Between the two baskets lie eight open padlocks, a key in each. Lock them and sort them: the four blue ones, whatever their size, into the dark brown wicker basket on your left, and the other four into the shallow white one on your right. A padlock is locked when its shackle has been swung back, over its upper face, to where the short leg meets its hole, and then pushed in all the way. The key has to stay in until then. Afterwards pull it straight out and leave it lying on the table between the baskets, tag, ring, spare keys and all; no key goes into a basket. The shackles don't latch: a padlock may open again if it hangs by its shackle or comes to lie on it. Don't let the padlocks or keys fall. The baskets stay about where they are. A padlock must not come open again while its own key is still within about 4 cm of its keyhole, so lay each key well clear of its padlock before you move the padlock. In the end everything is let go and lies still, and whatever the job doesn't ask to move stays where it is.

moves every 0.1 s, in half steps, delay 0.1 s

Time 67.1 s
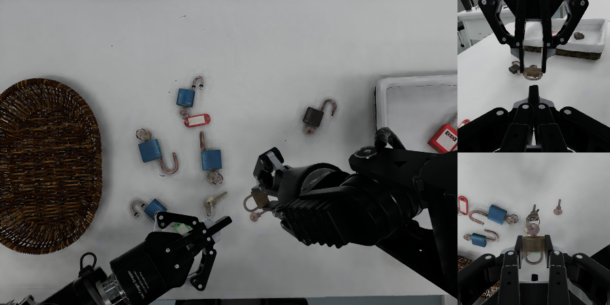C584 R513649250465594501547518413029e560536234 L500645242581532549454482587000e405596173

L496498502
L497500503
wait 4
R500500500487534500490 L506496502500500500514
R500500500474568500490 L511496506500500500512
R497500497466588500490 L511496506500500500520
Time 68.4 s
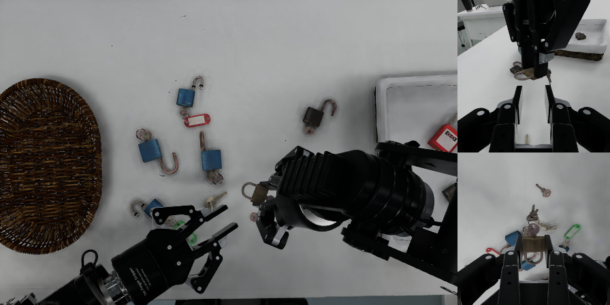C584 R513648250466594502455485412029e569543234 L501645243581532549454482587030e406597174

R501502498460608501490 L501502498500500500514
R503504500460606501490 L501500498500500500508
R500502503462606502490
R504502501462608499490
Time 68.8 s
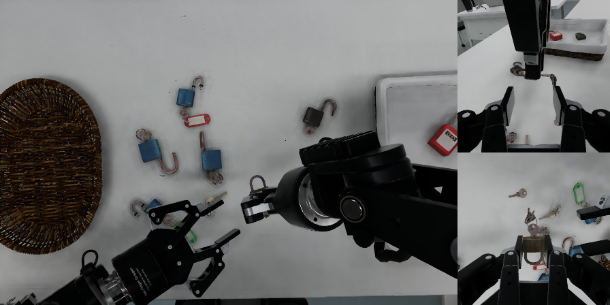C584 R513648249466594501408467481029e576549232 L501645243581532549454482587047e406597174

R503502500462608499490
R500502497463600501490
R500502497465594502490e507506498
R500502497472578503490e501498498 L515506510
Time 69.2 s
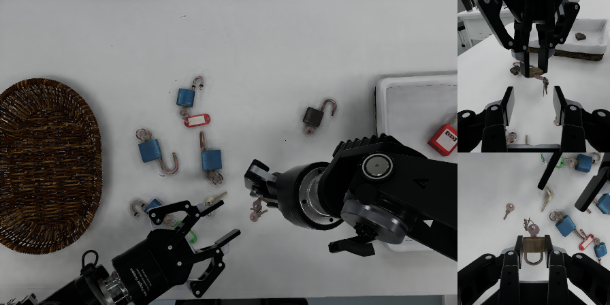C584 R512648249467594500425474561029e580554231 L501645243581532549454482587047e406597174

R502500504480562499490 L530512517
R499500502489534501490 L538510523
R497502500497508500490 L535510524
Re486482507 L529506521
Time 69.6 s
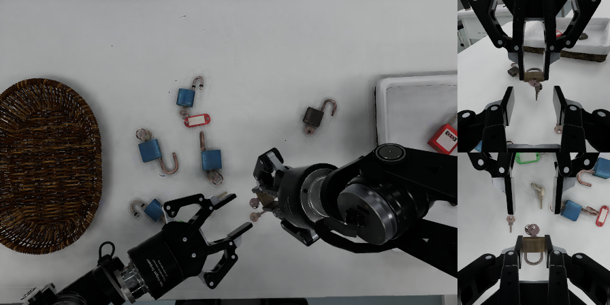C584 R513648250467594500452483586029e580554230 L506647246581532549454482587047e410600177

Re485478509 L523504516
R499498507 L514502509500500500460
R497498503 L505500504500500500460
L500500503500500500467
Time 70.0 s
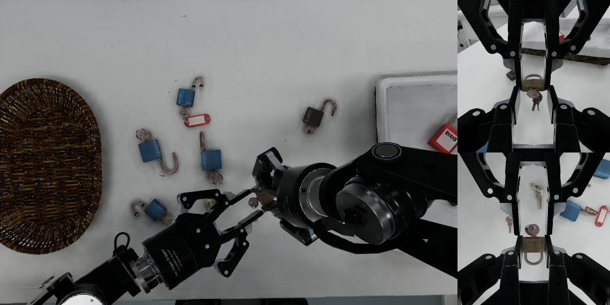C584 R512648250467594500453483586029e579552231 L510648248581532549454482587026e414602179

L499498504500500500483
L499498504500500500483
L499498504501500498483
hold
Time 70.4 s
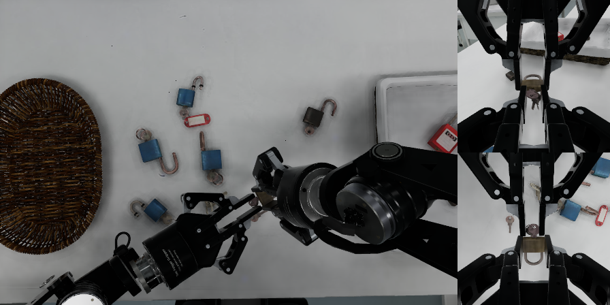C584 R512648250467594500453483587029e579552231 L510648248581532549454482587018e414602179

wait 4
L494498498
L490496497
L479494491
R503502503 L473490486
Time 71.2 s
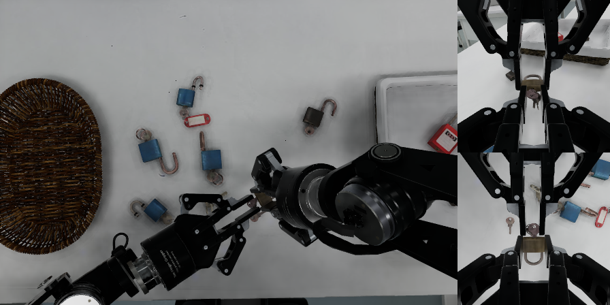C584 R512648249466594500453483586029e579551231 L509648247581532549455483587018e413602179

R505502504 L467490483
R499498504 L466494475499500502484
L457524496493500505486
L449554518486500507486
